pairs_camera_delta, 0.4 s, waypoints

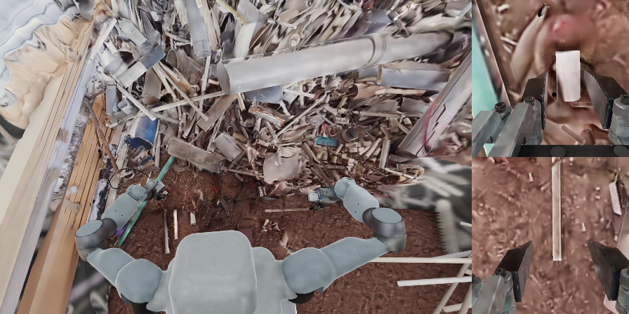R 406 264 1417, -33 40 85, -5 -91 41, 50. L -440 221 1539, 17 12 98, 75 63 -21, 33. Camera 1522, -1 -41 -91

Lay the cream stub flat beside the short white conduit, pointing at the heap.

R: position x=+0 y=+0 z=+1 rotation rx=+0.1 ry=+0.1 rz=+0.3 grip=+1 | L: position x=+2 y=+5 z=+11 rotation rx=-0.2 ry=+0.0 rz=-0.1 grip=-1
